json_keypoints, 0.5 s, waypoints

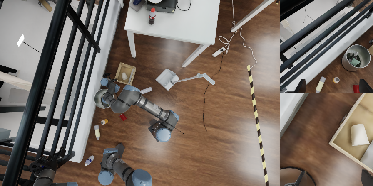R 741 -156 270, 14 -15 -98, -30 -95 10, 88. L 374 338 976, 49 0 -87, 0 -100 0, 88. Camera 302 -260 1837, 8 -6 -99, -58 -82 0
{"right": {"points": [724.6, -138.1, 387.6, 756.9, -104.7, 264.5, 725.0, -206.9, 275.4]}, "left": {"points": [315.0, 338.8, 1080.4, 374.0, 284.7, 976.1, 373.7, 392.2, 975.6]}}

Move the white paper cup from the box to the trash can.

{"right": {"points": [766.1, -305.8, 258.7, 784.3, -256.3, 138.2, 761.7, -361.5, 139.6]}}
